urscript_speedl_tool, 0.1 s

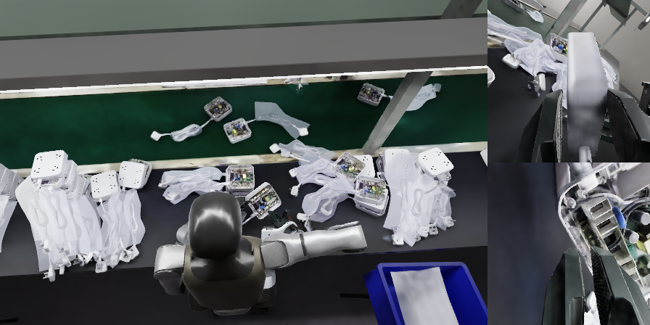R 79 978 349, -51 46 73, 1 -84 54, 7. L -8 926 381, 88 -5 48, 35 -63 -70, 27. Camera 1075, -1 87 50, 100 1 0

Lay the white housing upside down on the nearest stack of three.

speedl(in_tool([0.003, 0.011, 0.043, -0.62, 0.22, 0.12]), a=5) # right
rq_move(255) # right
speedl(in_tool([0.043, 0.014, 0.008, 0.07, -0.19, 0.59]), a=5) # left
rq_move(231) # left
